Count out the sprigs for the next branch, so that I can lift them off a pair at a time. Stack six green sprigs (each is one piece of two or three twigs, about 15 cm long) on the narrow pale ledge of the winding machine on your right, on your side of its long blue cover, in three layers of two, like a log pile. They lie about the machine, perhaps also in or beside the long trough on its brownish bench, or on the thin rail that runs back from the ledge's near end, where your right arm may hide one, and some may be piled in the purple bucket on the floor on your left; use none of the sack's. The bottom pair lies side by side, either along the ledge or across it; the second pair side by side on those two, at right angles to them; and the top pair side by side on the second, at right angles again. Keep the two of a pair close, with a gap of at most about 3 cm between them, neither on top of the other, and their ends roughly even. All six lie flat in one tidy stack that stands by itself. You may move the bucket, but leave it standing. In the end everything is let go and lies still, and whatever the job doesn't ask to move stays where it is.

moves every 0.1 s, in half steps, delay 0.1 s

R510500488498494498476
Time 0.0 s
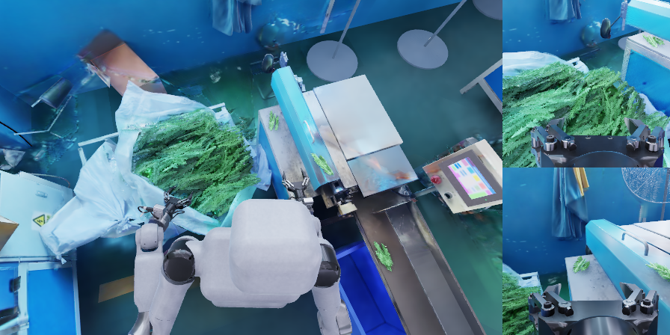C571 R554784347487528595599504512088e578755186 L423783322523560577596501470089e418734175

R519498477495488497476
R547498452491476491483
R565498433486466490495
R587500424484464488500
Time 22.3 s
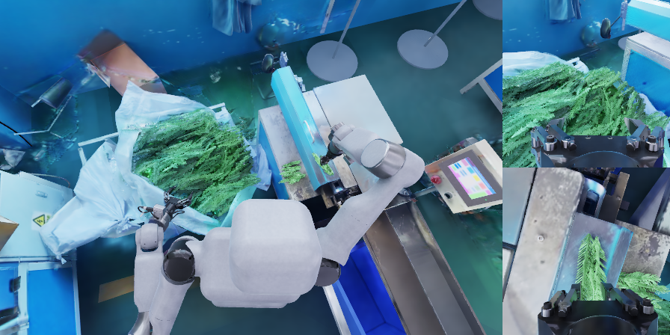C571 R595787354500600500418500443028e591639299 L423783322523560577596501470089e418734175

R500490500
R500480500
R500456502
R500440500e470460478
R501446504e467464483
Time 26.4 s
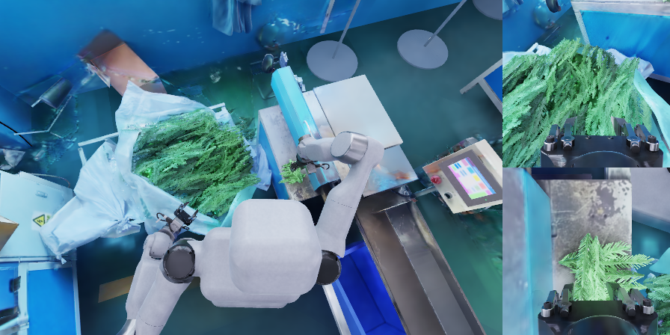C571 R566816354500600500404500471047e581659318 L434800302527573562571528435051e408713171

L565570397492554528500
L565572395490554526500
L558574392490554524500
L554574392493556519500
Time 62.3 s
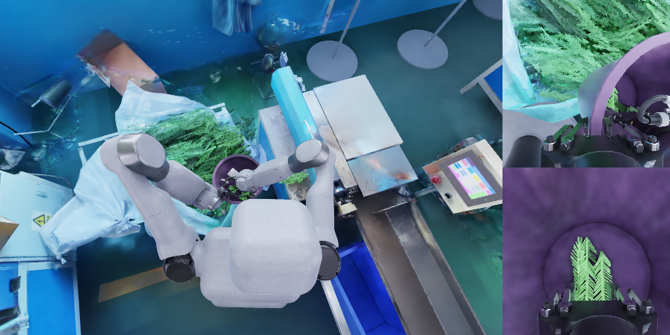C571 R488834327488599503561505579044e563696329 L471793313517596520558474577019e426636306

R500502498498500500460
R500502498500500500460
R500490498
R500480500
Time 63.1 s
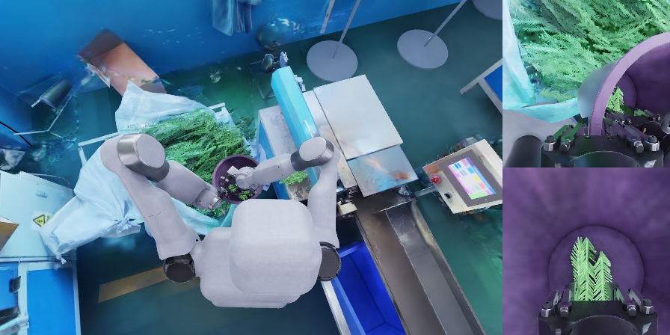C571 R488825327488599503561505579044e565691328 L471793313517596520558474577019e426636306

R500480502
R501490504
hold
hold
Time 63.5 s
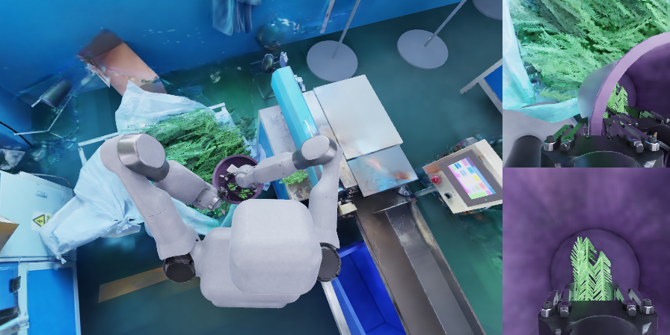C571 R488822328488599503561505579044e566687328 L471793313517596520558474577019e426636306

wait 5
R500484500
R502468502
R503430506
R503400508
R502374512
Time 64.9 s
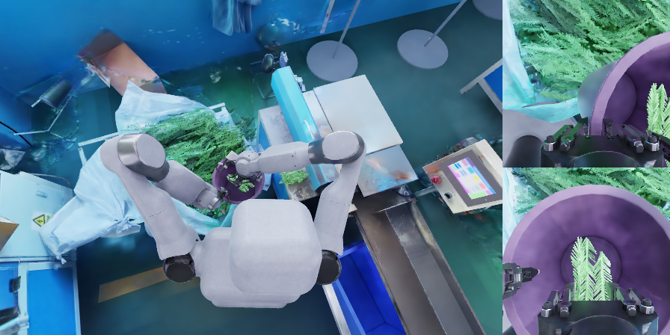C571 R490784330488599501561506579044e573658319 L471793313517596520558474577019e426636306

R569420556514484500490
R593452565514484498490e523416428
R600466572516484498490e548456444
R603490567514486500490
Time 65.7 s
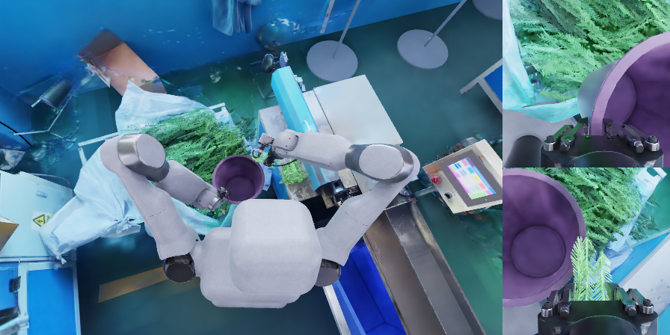C571 R524771354483597516539492592044e589638300 L471793313517596520558474577019e426636306

R596582520491466495490
R592586508485454494490
R592580508485446492490
R593578512488442490490
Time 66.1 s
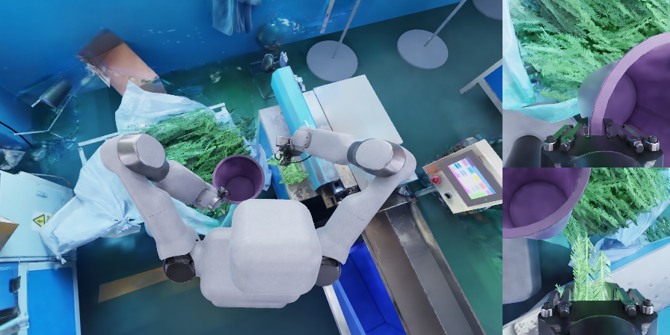C571 R543787356483598503508498600044e590645305 L471793313517596520558474577019e426636306

R591578510488440488490
R562580509493460491490
R536580509497480496490
R516562500498492498490
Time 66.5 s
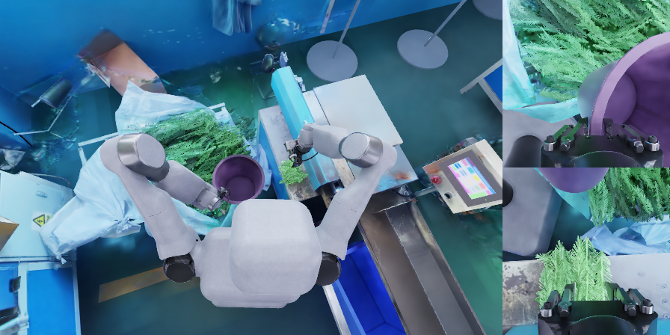C571 R557803358490599492473505596044e586655313 L471793313517596520558474577019e426636306

R508544499
R502524502
R502514500
R502506502500498500520
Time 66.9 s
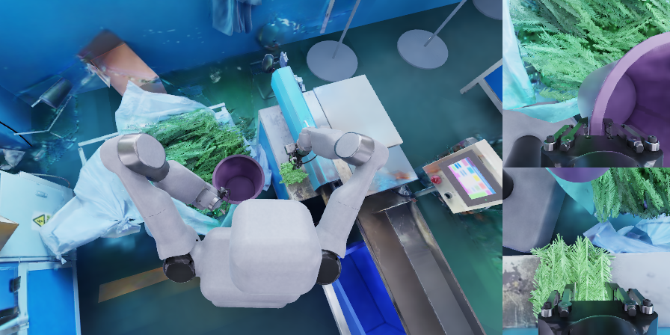C571 R558810358490599491471506596044e585661317 L471793313517596520558474577019e426636306

R502504502500498500520
R500504500500500500517
R500504498500500500506
hold
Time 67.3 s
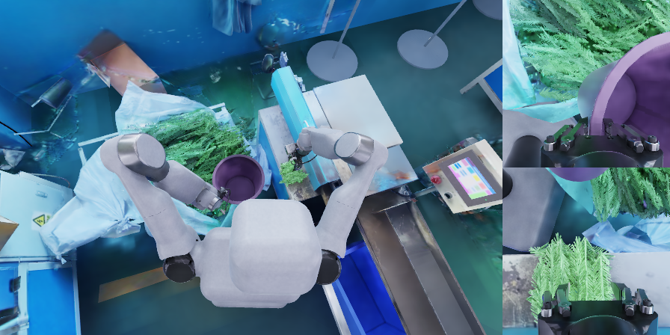C571 R559811358490599491471505595062e585661317 L471793313517596520558474577019e426636306

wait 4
R500494500
R500490500
R502468502
R502450502
R511414508
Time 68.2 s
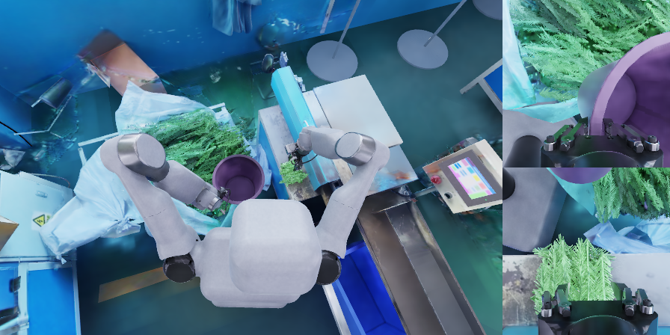C571 R558807358490599491470506595062e586659315 L471793313517596520558474577019e426636306

R522390511
R538394521
R545410517e535462454
R538442512e531480467
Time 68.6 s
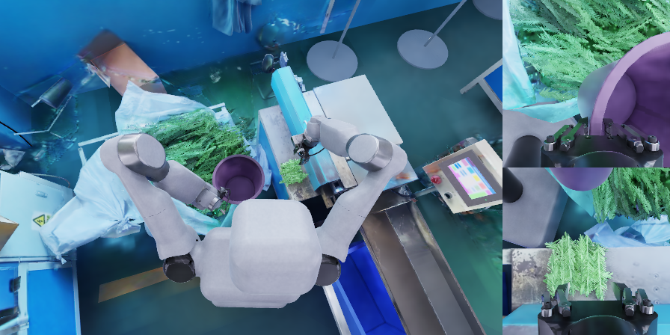C571 R564788360490599491470506595062e589648308 L471793313517596520558474577019e426636306

R520462513
R507482505
R505490505
R502496502
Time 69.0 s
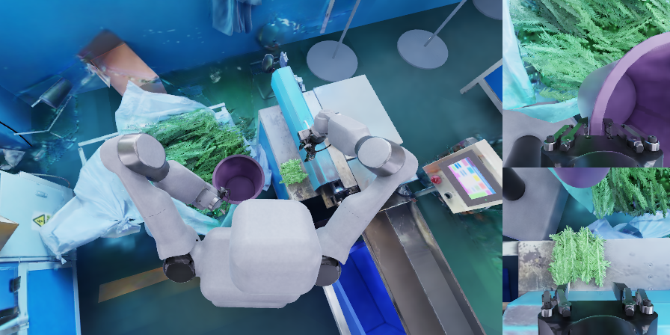C571 R568782361490599491471506595062e593645304 L471793313517596520558474577019e426636306

R502498502
R502498502
R502498502
R502498502
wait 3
L492488501500492500490
L484476502500484500490
L460446506498466500490
L443424509496450501490
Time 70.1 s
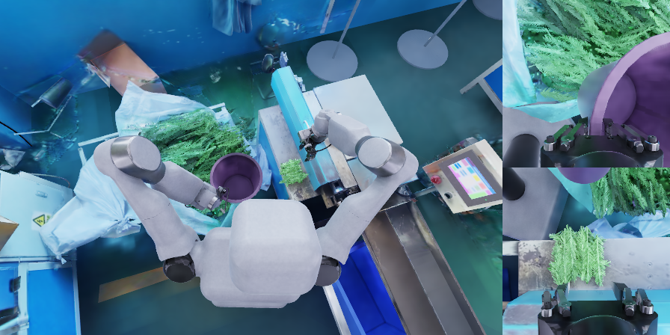C571 R568781361490599491471505595062e593645303 L468790313515597521550475583019e423633300

L420400518498430500490
L400386523500418500490
L384382522504410501490e450452295
L379386519506408501490
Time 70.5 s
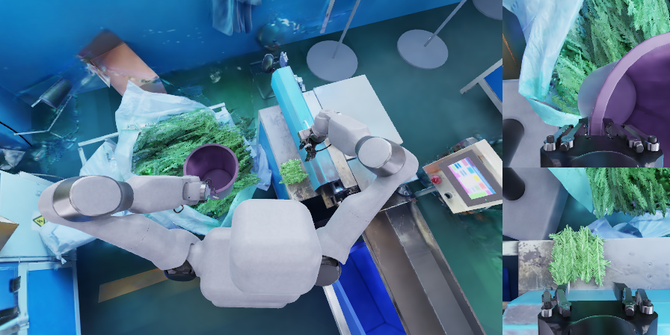C571 R568781361490599491471505595062e593645303 L450770314502598522501478598018e411620270

L373398501506404501490
L368406494509402503490e571462359
L364424470507402507490e609458392
L357434453505400509490
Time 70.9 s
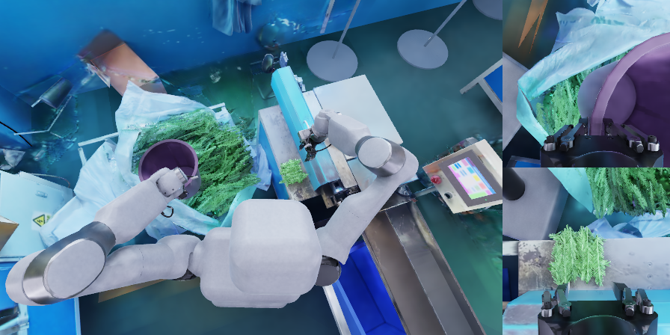C571 R568781361490599491471505595062e593645303 L425751312486597519438476574019e416614239

L367456423501400508490
L377472408501400508490e612474489
L388500378497404509490e602476517
L393520357495410509490
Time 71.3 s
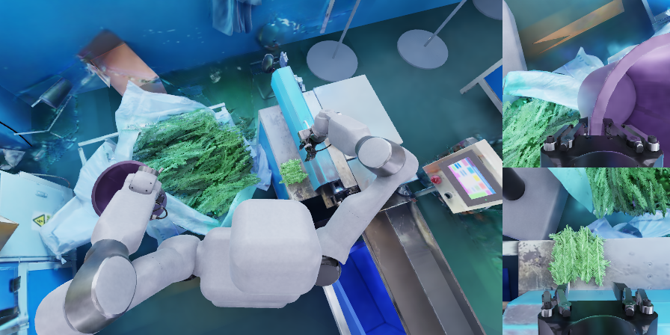C571 R568781361490599491471505595062e593645303 L400744295472596504405472514019e434609230

L420546338493420505490
L438562332492426503490
L459580328492438501490
L474594328492446499490
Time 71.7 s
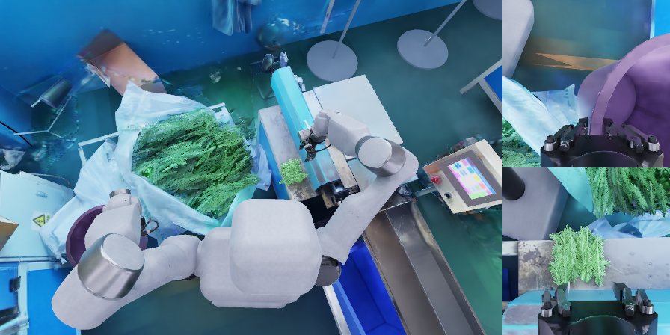C571 R568781361490599491471505595062e593645303 L384754265471594485413467463019e436608238

L493606335491458495490
L499612338489464496490
L511620351491474495490
L514626354491480495490
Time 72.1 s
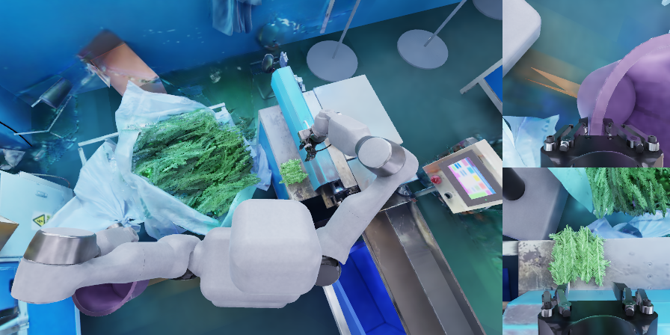C571 R568781361490599491471505595062e593645303 L381776235478594474425466443019e410617244

L522632367493488495490
L525636373491496497490
L531644388493504495490e366700527
L534650396493510495490e394718524
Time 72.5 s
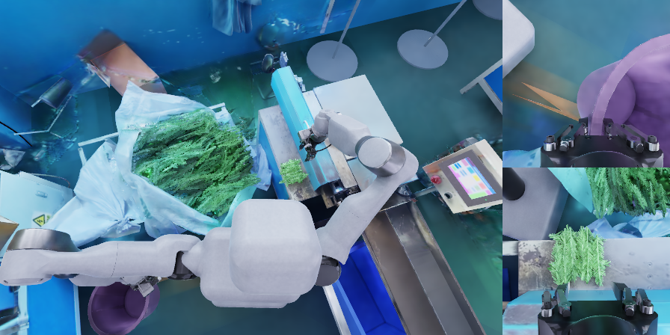C571 R568781361490599491471505595062e593645303 L384805212481594471427467440019e378648246

L537656409493520495490
L536660422495526497490
L539668450499534496490
L537670462499538496490
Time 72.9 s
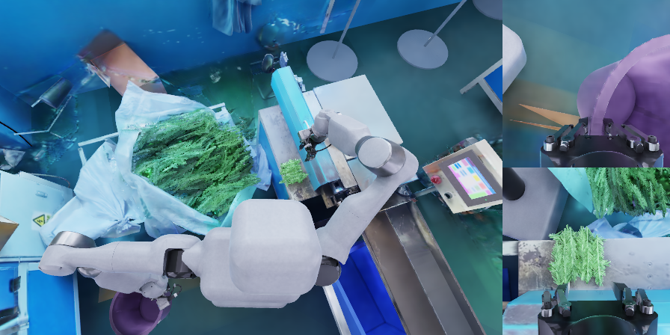C571 R568781361490599491471505595062e593645303 L392839198479594474417469454019e364693247

L534674485504544497490
L533674501504550499490e558668455
L529672520506552499490e570648455
L526670535508552499490
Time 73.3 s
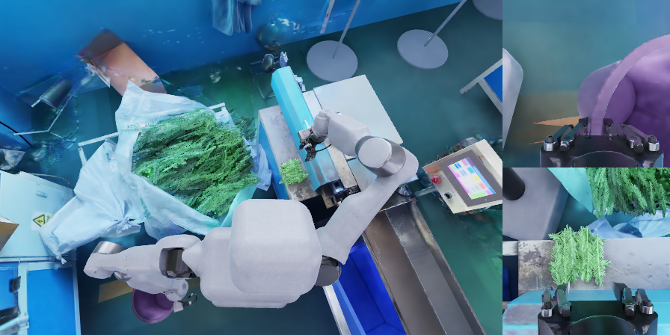C571 R568781361490599491471505595062e593645303 L402875198475596485405473484019e373732241

L515666546508554501490
L511664561510552502490
L504650562510544502490
L497640557509538503490
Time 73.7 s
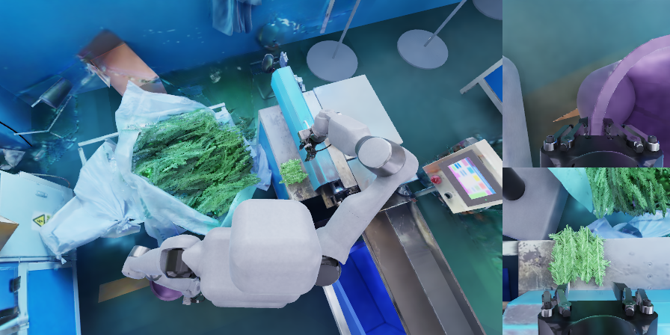C571 R568781361490599491471505595062e593645303 L409909209475597502405475518019e392757238

L485600537505526503490
L481566521503514506490e571540477
L478536503501506504490e543520477
L485518492
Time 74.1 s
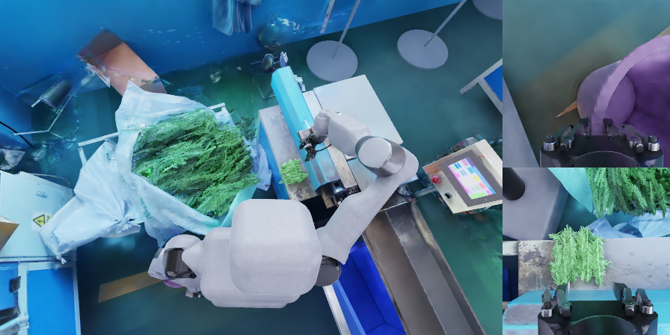C571 R568781361490599491471505595062e593645303 L410929217475596509409473532019e410770236

L488506490500500502533
L491502495500500502533
L497500492498500500527
L503500491498500498509
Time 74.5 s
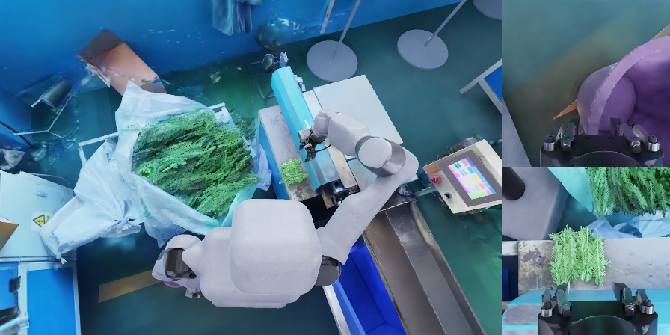C571 R568781361490599491471505595062e593645303 L408930217474596510410472532045e413771234

L503500493
L501500496
L499500496
hold
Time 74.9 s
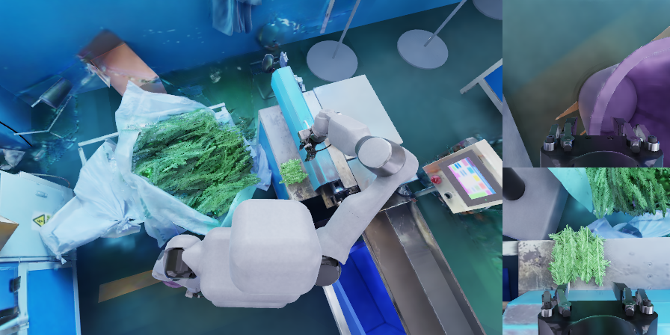C571 R568781361490599491471505595062e593645303 L408930216474596509409473532050e413771234

hold
hold
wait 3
L502492498
L502484500
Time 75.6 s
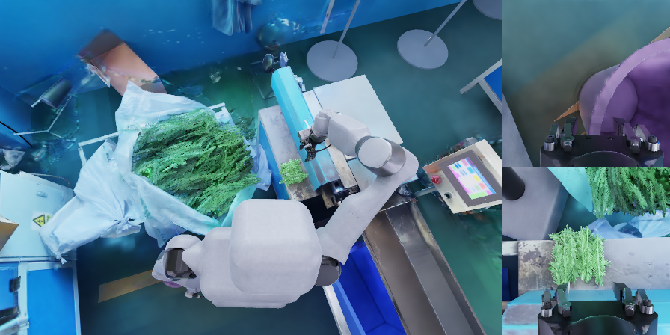C571 R568781361490599491471505595062e593645303 L408930216474596509409473532050e412771234

L508462499
L514442502
L526418498
L532402497
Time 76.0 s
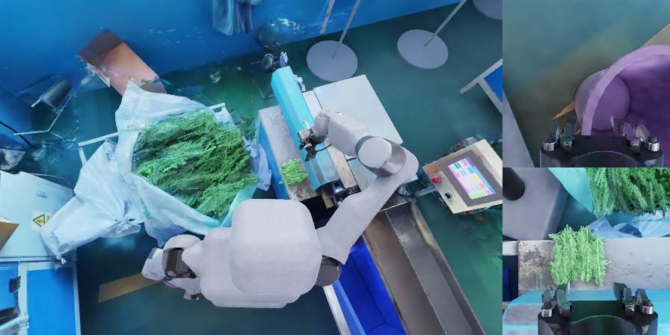C571 R568781361490599491471505595063e593645303 L408920215473596509410471532050e403766236

L536396495
L536396495
L530424497
L522452499
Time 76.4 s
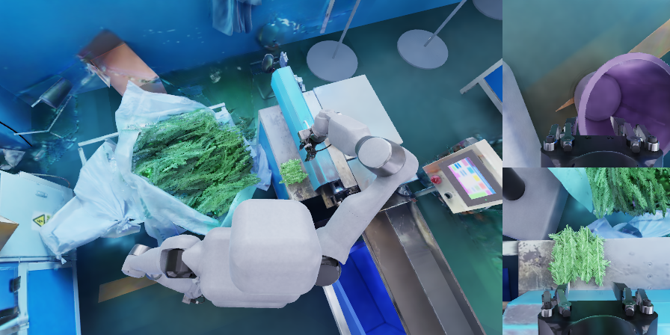C571 R568781361490599491471505595063e593645303 L412900214473596509410472532050e389755239

L513480504
L505494505
L503500506
L501500506
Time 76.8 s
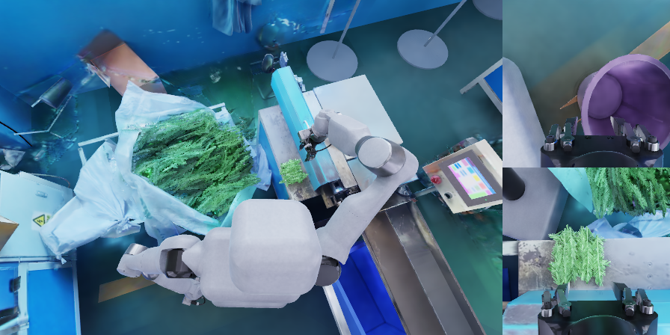C571 R568781361490599491471505595063e593645303 L414896213474596509409473532050e387753240

L501500506
L501500506
hold
hold
hold
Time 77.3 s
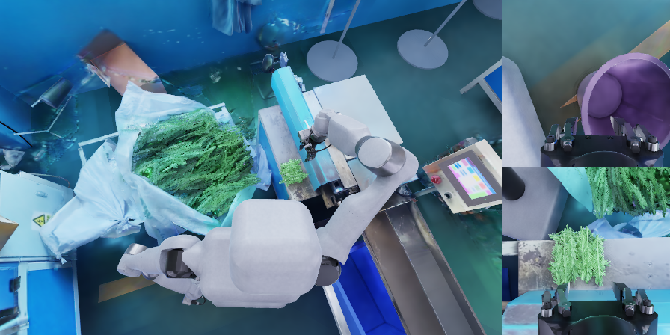C571 R568781361490599491471505595063e593645303 L414896214474596509409473532050e387753240

hold
hold
hold
hold
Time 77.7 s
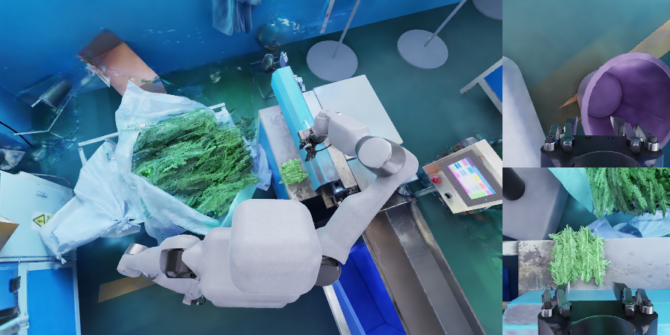C571 R568781361490599491471505595063e593645303 L414896214474596509409473532050e387753240

hold
hold
hold
hold
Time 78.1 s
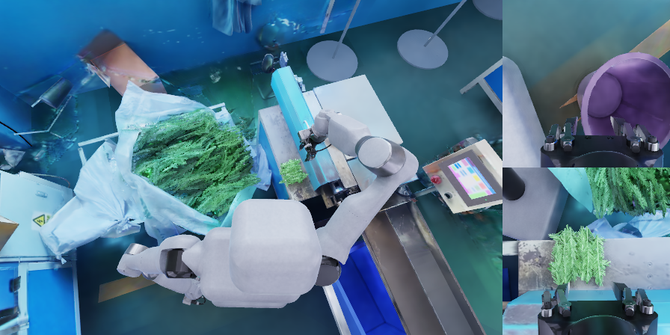C571 R568781361490599491471505595063e593645303 L414896214474596509409473532050e387753240

hold
hold
hold
hold
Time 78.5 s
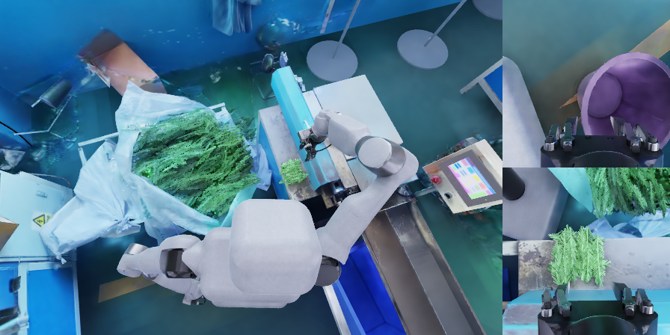C571 R568781361490599491471505595063e593645303 L414896214474596509409473532050e387753240

done
